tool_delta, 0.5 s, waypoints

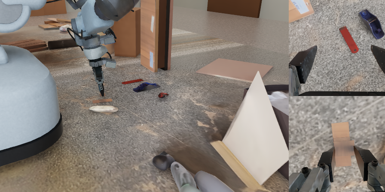R -179 464 1097, 13 99 2, 23 -1 -97, 30. L -144 293 1371, 61 79 3, 5 0 -100, 80. Camera 507, 0 40 92, 100 0 0

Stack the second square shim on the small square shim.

R496498519500500500495 L500500500500500500501
